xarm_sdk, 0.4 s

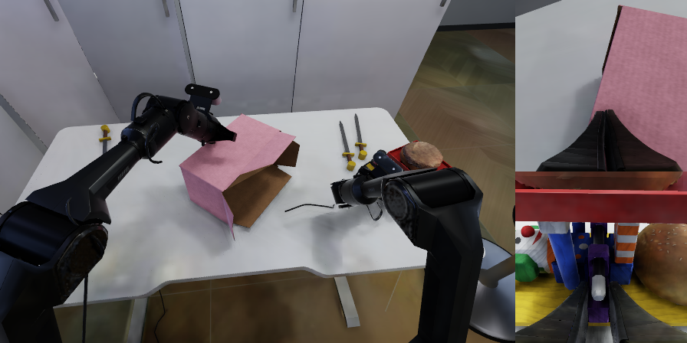R 415 -423 27, 37 -85 -38, -92 -40 1, 14. L 504 56 158, 59 -26 -76, -41 -91 0, 0. Camera -15 -10 607, 65 -5 -76, -7 -100 0
right.set_servo_cartesian([415.4, -423.4, 26.8, 179.2, -67.8, -65.6])
right.set_gripper_position(118)
left.set_servo_cartesian([504.5, 55.6, 157.7, -179.6, -40.4, -24.6])
left.set_gripper_position(0)

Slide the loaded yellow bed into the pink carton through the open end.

right.set_servo_cartesian([414.7, -423.3, 49.7, 179.1, -67.9, -65.9])
right.set_gripper_position(0)
